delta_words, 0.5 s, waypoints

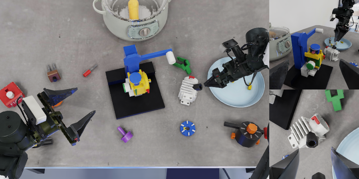R 245 785 379, -57 82 0, 69 48 54, 47. L -136 657 259, 78 12 61, 62 -2 -79, 80. Camera 878, 0 91 41, 100 0 0

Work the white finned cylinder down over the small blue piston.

R left 29 down 33 near 5 tipnear 1 tipleft 1 open 1 L right 0 tipaway 0 open 1
